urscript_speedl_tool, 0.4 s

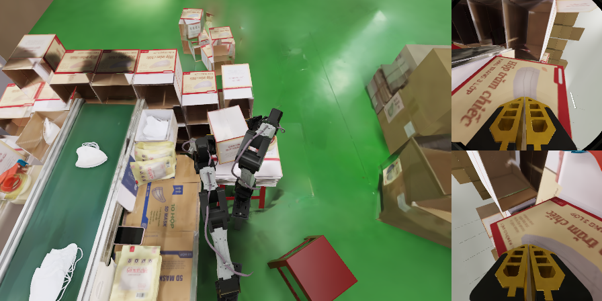R 108 995 763, -57 52 64, 11 82 -56, 0. L -74 1022 693, 14 34 93, -10 -93 36, 0. Camera 1135, 0 86 52, 100 0 0

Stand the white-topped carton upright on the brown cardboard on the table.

speedl(in_tool([-0.168, -0.029, -0.111, -0.06, -0.16, -0.10]), a=5) # right
rq_move(255) # right
speedl(in_tool([-0.007, 0.067, -0.205, -0.03, 0.20, -0.06]), a=5) # left
rq_move(254) # left
